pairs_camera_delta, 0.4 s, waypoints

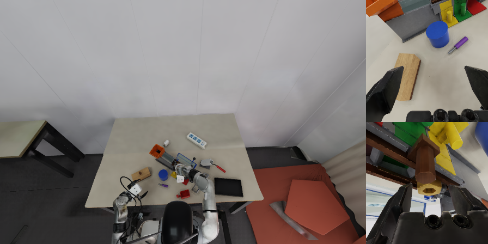R -33 314 1055, -16 11 98, -99 4 -16, 49. L -252 406 925, 48 -16 86, 62 75 -21, 82. Camera 1093, -3 -65 -76

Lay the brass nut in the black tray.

R: position x=+0 y=+0 z=-1 rotation rx=+0.0 ry=+0.7 rz=+0.0 grip=-49 | L: position x=+0 y=+0 z=+0
